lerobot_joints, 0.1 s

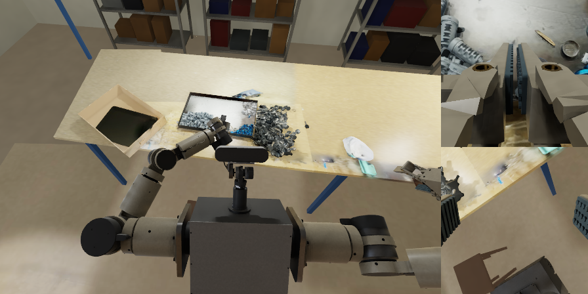R joints 136 37 157 97 125 -109 -98, 175 -519 368, 55 0 -83, -53 -77 -35, 76. L joints -64 114 35 -34 -109 55 -45, 628 63 40, 57 -14 -81, -24 -97 0, 3. Camera -166 37 1035, 55 4 -83, 4 -100 -2
{"right_j1.pos": 135.7, "right_j2.pos": 36.7, "right_j3.pos": 156.7, "right_j4.pos": 97.2, "right_j5.pos": 125.0, "right_j6.pos": -109.1, "right_j7.pos": -97.5, "right_grip.pos": 100, "left_j1.pos": -63.6, "left_j2.pos": 113.9, "left_j3.pos": 35.2, "left_j4.pos": -33.5, "left_j5.pos": -109.5, "left_j6.pos": 54.7, "left_j7.pos": -45.2, "left_grip.pos": 3}

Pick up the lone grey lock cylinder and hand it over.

{"right_j1.pos": 135.7, "right_j2.pos": 36.7, "right_j3.pos": 156.7, "right_j4.pos": 97.2, "right_j5.pos": 125.0, "right_j6.pos": -109.1, "right_j7.pos": -97.5, "right_grip.pos": 100, "left_j1.pos": -64.7, "left_j2.pos": 112.9, "left_j3.pos": 35.8, "left_j4.pos": -37.6, "left_j5.pos": -107.3, "left_j6.pos": 53.3, "left_j7.pos": -50.3, "left_grip.pos": 30}
